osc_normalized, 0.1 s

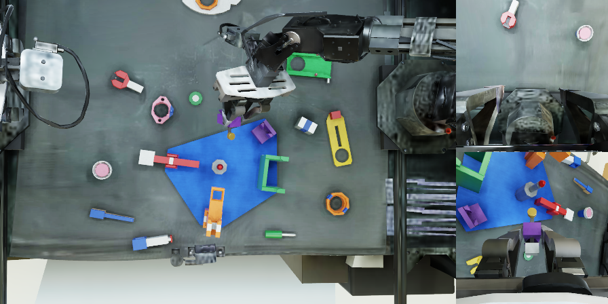R -40 -49 127, -47 38 -79, -15 85 50, 24. L -5 290 244, 1 -7 -100, -100 0 -1, 63. Camera -122 0 852, 3 -6 -100, 0 -100 6

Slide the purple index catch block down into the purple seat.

[-0.010, -0.023, 0.004, -0.036, 0.052, -0.094, 0.99, 0.000, 0.000, 0.000, 0.000, 0.000, 0.000, -1.00]
